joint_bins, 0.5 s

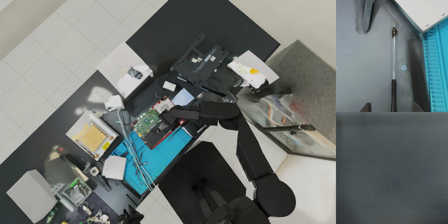R joints -63 17 90 -60 -48 49 61, 473 -78 28, 0 0 -100, 99 15 0, 76. L joints -49 -57 0 136 52 46 -22, 215 378 122, 70 12 -71, 18 -98 0, 30. Camera 404 -21 1194, 10 -7 -99, -58 -81 0

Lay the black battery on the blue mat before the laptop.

123 140 125 98 108 118 152 88 128 128 128 128 128 128 128 78
